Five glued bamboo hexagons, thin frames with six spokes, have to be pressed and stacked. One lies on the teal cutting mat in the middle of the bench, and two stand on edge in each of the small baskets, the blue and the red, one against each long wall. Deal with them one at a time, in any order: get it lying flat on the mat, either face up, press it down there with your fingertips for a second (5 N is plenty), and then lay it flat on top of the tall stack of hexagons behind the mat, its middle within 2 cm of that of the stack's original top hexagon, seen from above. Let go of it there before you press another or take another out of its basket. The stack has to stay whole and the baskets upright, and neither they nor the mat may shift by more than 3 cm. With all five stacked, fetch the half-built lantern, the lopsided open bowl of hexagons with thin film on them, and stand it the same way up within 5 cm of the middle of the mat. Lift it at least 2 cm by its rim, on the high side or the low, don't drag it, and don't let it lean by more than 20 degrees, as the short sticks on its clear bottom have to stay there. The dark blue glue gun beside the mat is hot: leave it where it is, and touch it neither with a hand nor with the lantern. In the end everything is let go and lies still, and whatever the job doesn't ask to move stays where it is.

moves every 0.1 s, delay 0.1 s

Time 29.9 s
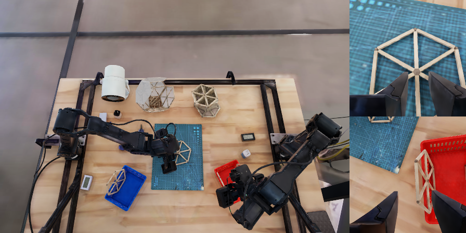C566 R548728281464589529589524538034 L502760325559579515523502403020

L495511498
L501507500
L500504500
L500501500500500500479
L500501500500500500479
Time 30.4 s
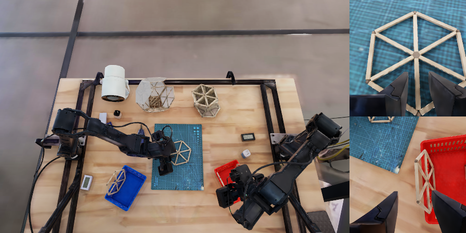C566 R548728281464589529589524538034 L501763325559579515522502403010

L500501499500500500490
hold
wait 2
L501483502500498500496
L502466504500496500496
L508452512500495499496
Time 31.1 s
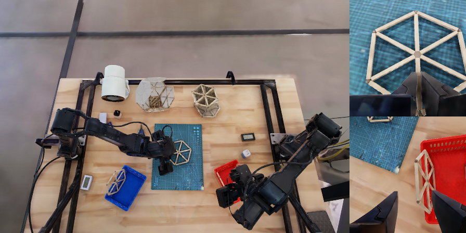C566 R548728281464589529589524538034 L501757325558580517525502403004

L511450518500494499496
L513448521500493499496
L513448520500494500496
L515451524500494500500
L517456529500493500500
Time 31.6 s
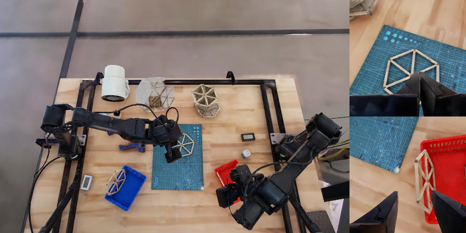C566 R548728281464589529589524538034 L508732336557579523535502406000

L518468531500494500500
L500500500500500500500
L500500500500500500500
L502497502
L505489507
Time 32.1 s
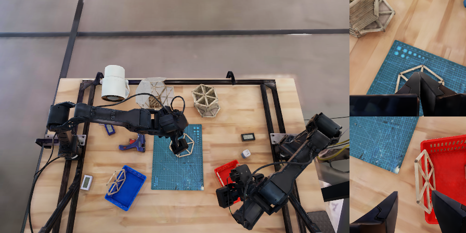C566 R548728281464589529589524538034 L512726342555580526540502409000

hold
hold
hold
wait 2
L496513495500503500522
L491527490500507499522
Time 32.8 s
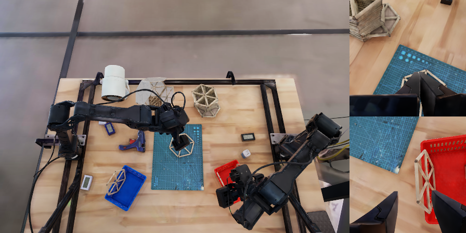C566 R548728281464589529589524538034 L511727342556579526540502408004

L492523492500506500517
L493523492500506500500
L492527491501507499500
L490532489500507500500
L492530490500507500500
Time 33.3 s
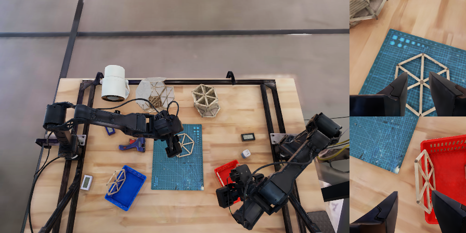C566 R548728281464589529589524538034 L507741337559579518528502404021

L492533491500506500500
L495525494500504500500
L498523497
L501522499
L500522499500501500500
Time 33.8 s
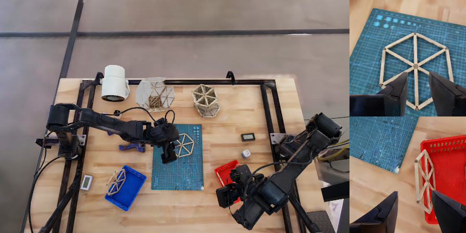C566 R548728281464589529589524538034 L505754334560579515523501403021

L500512500
L500510499
L501510500
L500511500
L500509500
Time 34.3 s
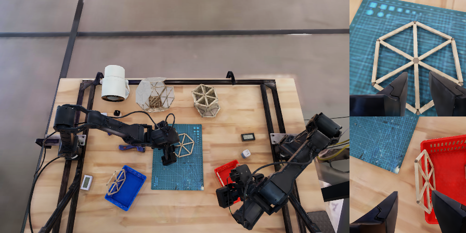C566 R548728281464589529589524538034 L505759334560578514522501402021

L500506499
L500505500
L500504500
L500505500
L499506500
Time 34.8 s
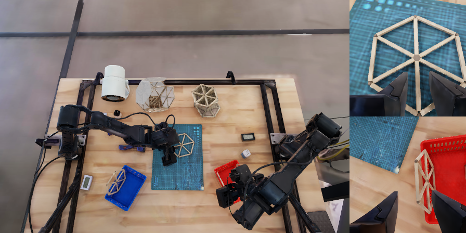C566 R548728281464589529589524538034 L505762334560578514522501402021

L499506500
L500504500
L500502500
hold
L499502500
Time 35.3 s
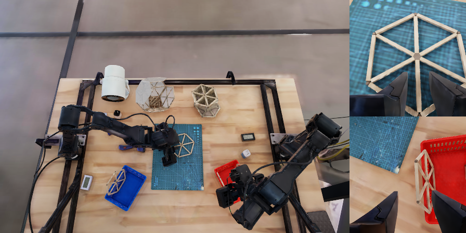C566 R548728281464589529589524538034 L505763334561578514522501402021

L499502500
L499502500
L499502500
hold
L499502500500500500478
L499502499500501500478
L499502499500501501489
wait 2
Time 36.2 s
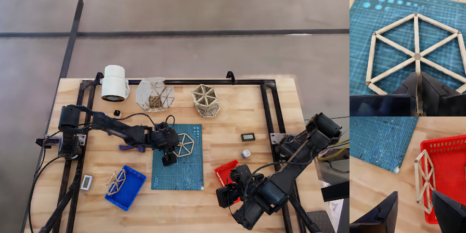C566 R548728281464589529589524538034 L505763334561578515522502402004

hold
L500494500
L499488500
L501483500
L502481500
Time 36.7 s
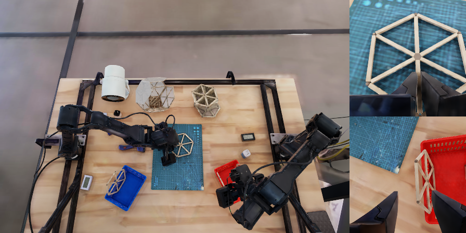C566 R548728281464589529589524538034 L504761334559579514521501402004

L502486500
L501494501
L501498501
L501498501
L501498500
L501498501
L501498501
hold
L501498500
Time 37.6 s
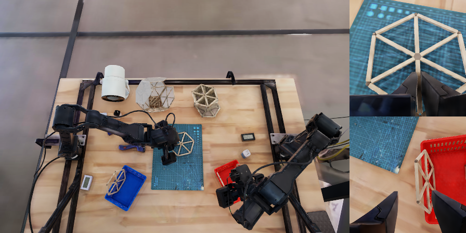C566 R548728281464589529589524538034 L505757334560579514521501402004

L501499500
hold
hold
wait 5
L501485503500498500496
L502471505500496500496
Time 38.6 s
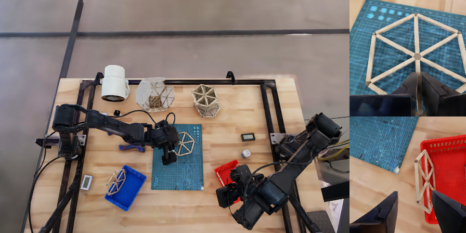C566 R548728281464589529589524538034 L505756334560579514521501402004

L504461506500494499496
L505459507500494499496
L505458508500494500496
L505459508500494500496
L508461512500494500496
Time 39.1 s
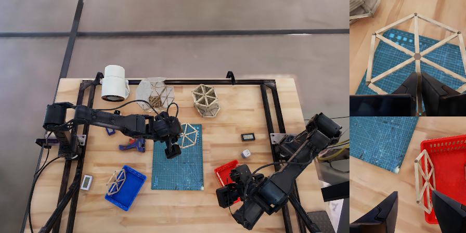C566 R548728281464589529589524538034 L508736338558579521531502405004

L511462516500494499496
L515468523500493499496
L517476527500493500496
L519484530500493500496
L519489531500494500496
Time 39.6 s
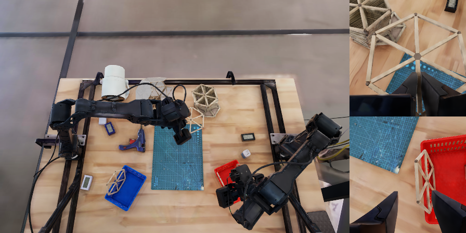C566 R548728281464589529589524538034 L516722350556578528542502409004

L514495521500496500496
L514497521500496500496
L518500526499496500496
L514500521500497500496
L513500520500497500496
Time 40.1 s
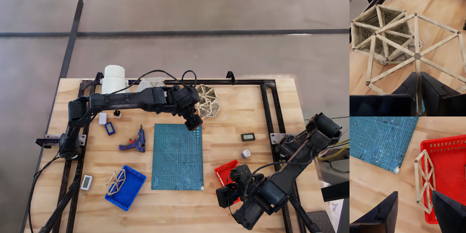C566 R548728281464589529589524538034 L523721363553579532549502413004

L514500519500497500496
L513499520500497500496
L508501513
L507501509500499500496
L507500509500498500496
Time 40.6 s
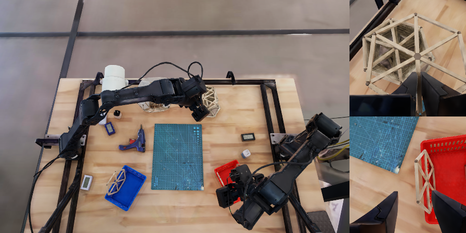C566 R548728281464589529589524538034 L529721370552579534552502415004

L507499509
L505500508
L504500507
L504500505500499499496
L504500503
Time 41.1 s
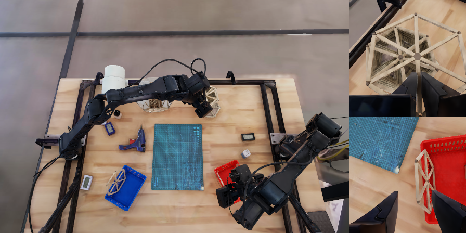C566 R548728281464589529589524538034 L531722374551579535554502416004

L503500504
L503500504500499500496
L502500504
L501499502
hold
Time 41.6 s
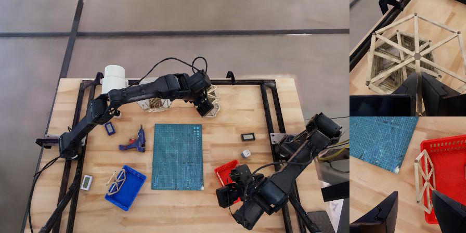C566 R548728281464589529589524538034 L533722376551579535555502416004

hold
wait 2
R497512505500499500500 L499509505
R495523510500497500500 L498517510
R494525509 L498521513
R495521504 L498519511
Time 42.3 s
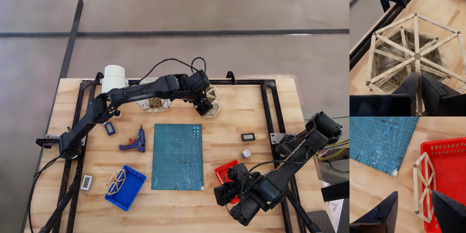C566 R547735284464589528588524540034 L532728379550579535555502417004

R497516500 L499513506
R497514499 L499511503
R498508499 L500506500
R500504500 L500503500
L500501500500500500514
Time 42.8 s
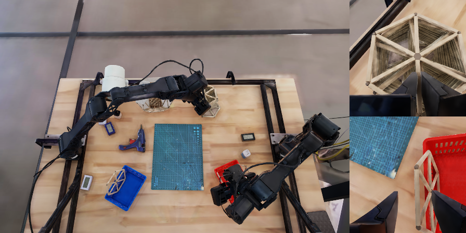C566 R545740284463589528589524540034 L531732381551579535555502417004

L500502500500500500512
R500501500500500500465 L498494499500500500509
R500500500499500500465 L496491498
R500501500500500500478 L497488497
L498489497
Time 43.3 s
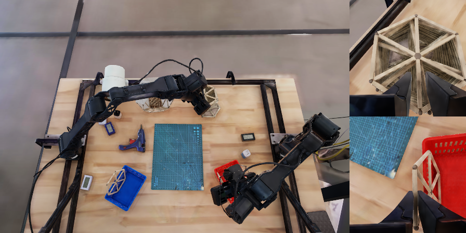C566 R545740284464589527589524540004 L530729380551579535555502417014

L498492498
L498493500
L499495499
L498494498
L498495498
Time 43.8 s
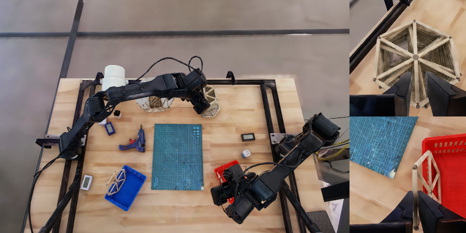C566 R545740284463589528588524540004 L530726380551579535555502416014

L498495499
L499498499
hold
hold
hold
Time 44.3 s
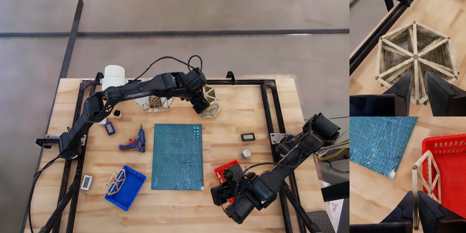C566 R545740284463589528588524540004 L529725380551579535555502416014

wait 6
L490498489499498501520
L479498478499497503520
L485498483499498502512
L484499484499498502500
L479499480499496503500
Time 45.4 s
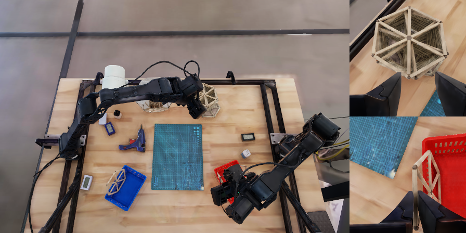C566 R545740284463589528588524540004 L523724373547580536557503418033

L482499481499497502500
R500485500 L482499481499497502500
R500470500 L478499479499496503500
R499469500 L480498479499497503500
R498469501503495497496 L480499479498497502500
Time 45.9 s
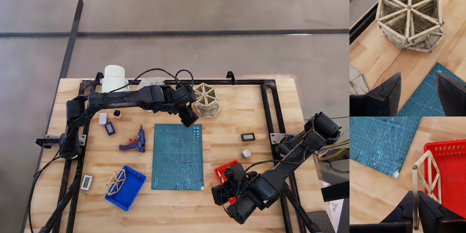C566 R545732284463589528589524540004 L512723362541583537562504422033

R498466501506491494496 L477498477498496503500
R499470502506491494496 L480498480499496502500
R493482507506492495496 L480499479499496502500
R486489512506492495496 L477499477499496503500
R487493511505493496496 L481499480499497503500
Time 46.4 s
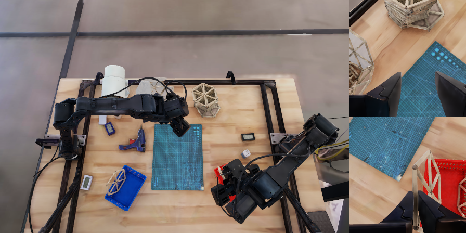C566 R542721287468589532583511554004 L502722351535585539567506426033

R486494512505493496496 L480500479499497503500
R484495514506492495496 L477500477499496503500
R485495513505493495496 L480500480499497502500
R484497514505493495496 L480500480498497502500
R481498517506492495496 L477501477498496503500
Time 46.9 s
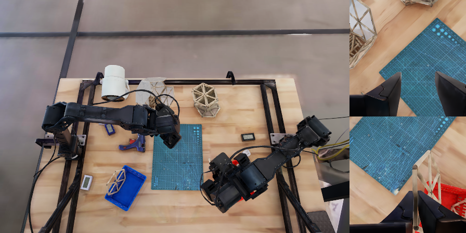C566 R535718293471589535577500564004 L492721341530587539570508429033

R484498515505493496496 L480501479499497502500
R484498514505493496496 L480502479499497502500
R482499517505493495496 L477502477499496503500
R484500514505493495496 L480502480499496503500
R485502513505493496496 L480502480499497502500
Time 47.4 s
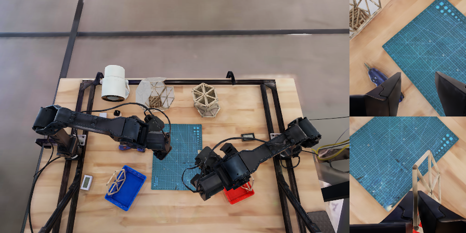C566 R527718301474588539567487573004 L480722330522589540575510435033

R483505514506492495496 L478503477498497503500
R485504513505493495496 L480503479498497503500
R486505512505493496496 L480504480499496503500
R485509513506492495496 L477504477499496502500
R487509511505493495496 L481504479499497502500
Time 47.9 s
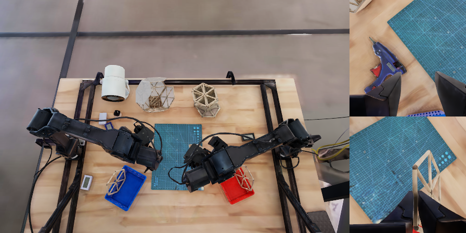C566 R520721307476587544555475580004 L470723319517590539578512439033

R488509511505493496496 L480504480499496503500
R487512512505492496496 L478506476498496503500
R489512510505493496496 L481505479498497502500
R490515509505493495496 L481505480499497502500
R489519509506492495496 L478506477499496503500
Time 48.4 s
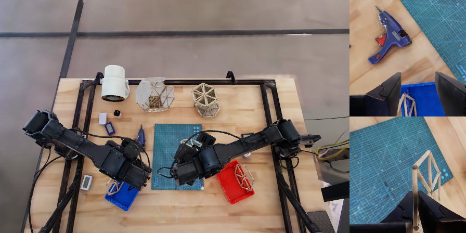C566 R515727313477585548543465583004 L460725309512591539581514443033

R490517508505493495496 L480505480499496503500
R491519508505493495496 L480506480499497503500
R490523509506492495496 L477506477498497503500
R492520508505493496496 L481505479499497502500
R491520507505494496496 L482504482499497502500
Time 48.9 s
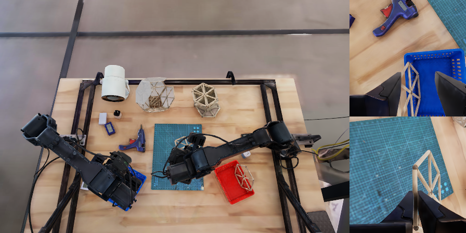C566 R511738317478582552528454584004 L449727298505593538584516448033

R490524507505493495496 L482505480499497502500
R491528507506493495496 L481505480499497503500
R493527505505494496496 L484504484499497502500
R495525498497496500496 L488503488499498502500
R496525494490499502496 L491503490
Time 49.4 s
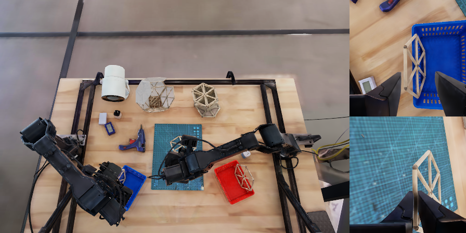C566 R507750320477580555516447583004 L441729290501593537585519451033

R498520492484500504496 L495501495
R498515492481500505496 L498500498
R498514493480500505496
R498513492480500505496
R499512493482500504496
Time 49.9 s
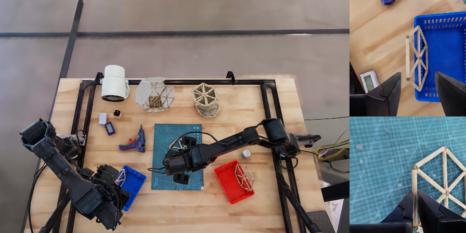C566 R506758316470591528521477595004 L440730288500593537585519452033

R499511494485500503497
R500508495489499502496
R499506496494499501496
R500506498497500500496
R500506498
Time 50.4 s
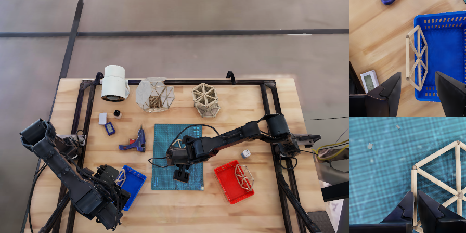C566 R506762314467593513522494597004 L440730288500593537585519452033

R500507498498500500496
R500505499
R500502499499500500514
R501502499500499500510
R501501500500500500507
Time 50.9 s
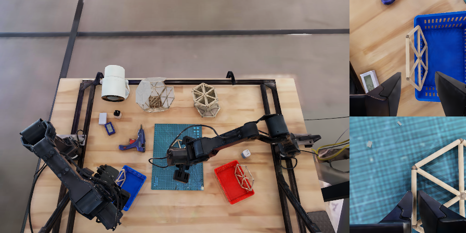C566 R506764313467594512521496598013 L440730288500593537585519452033

R500498500
R500498500
R500499500
hold
hold
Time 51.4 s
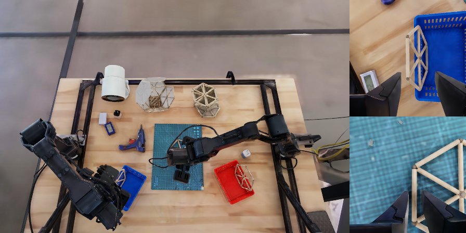C566 R506763313467594511521496598013 L440730288500593537585519452033

R501496501
R500493503
R500492503
R500493502
R501495501
R501495502
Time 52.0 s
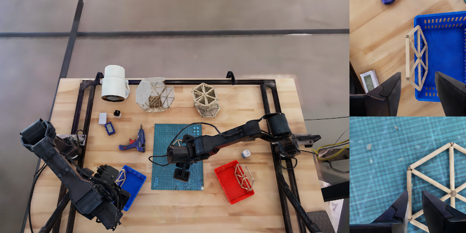C566 R506760314467594512522496597013 L440730288500593537585519452033

R501495502
R500495502
R500496502
hold
hold
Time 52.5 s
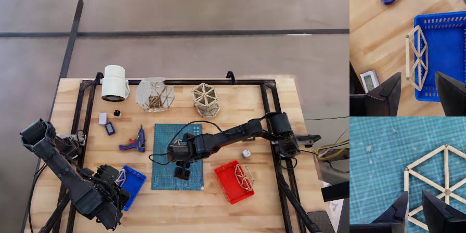C566 R506758315467594512522496597013 L440730288500593537585519452033

hold
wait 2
R502501511500500500486
R505502520500500500486
R505502522500500500495
R503501511
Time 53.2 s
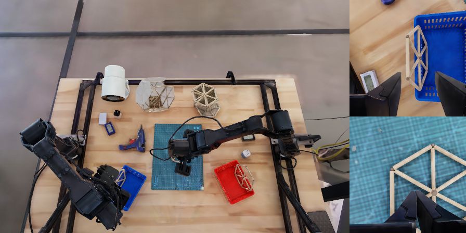C566 R508759321467594512522496597000 L440730288500593537585519452033

R502503508
R502506508
R502507510
R501504506
R501505502
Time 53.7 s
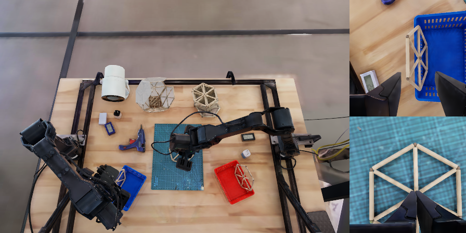C566 R509761325467594511522496597000 L440730288500593537585519452033

R500505501
R500506500
R500506500
R500506500
R500506500
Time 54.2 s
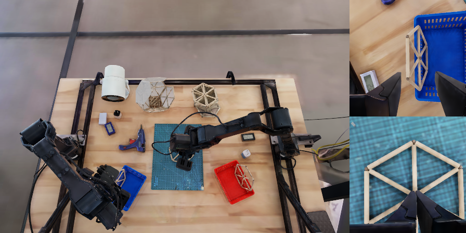C566 R508763325466593511522496597000 L440730288500593537585519452033

R501505500
R501505500
R502505500
R502504500
R502504500
R502505500
R501504500
R502504500
R502505500
R502505500
R502504500
R502504500
R502505500
R502505500
R502504500
R504496499500500499522
R506488499500500499522
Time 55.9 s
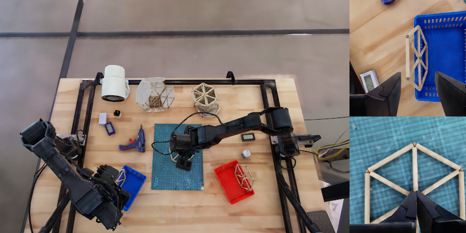C566 R508762325465593511522496598004 L440730288500593537585519452033

R513491497500500499516
R518495494
R516503496
R511507497
R504509499
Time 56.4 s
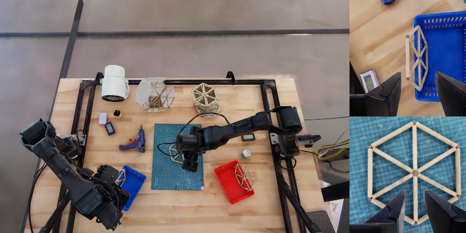C566 R515761323467594511521496598020 L440730288500593537586519452033

R501510500
R500506500
R500503500
R500501500500500500479
R500501500500500500479
